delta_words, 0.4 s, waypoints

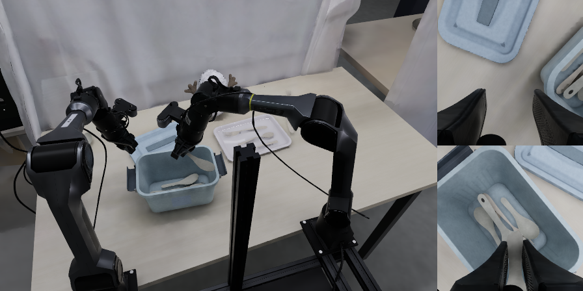R -102 636 592, -33 93 13, 43 2 90, 14. L -289 680 650, 16 97 20, 81 0 -59, 47. Camera 838, 0 72 69, 100 0 0

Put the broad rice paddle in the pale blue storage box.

R left 42 down 94 away 3 tipaway 3 ccw 22 tipleft 4 close 14 L left 106 down 28 away 54 tipaway 5 ccw 21 tipright 3 open 1
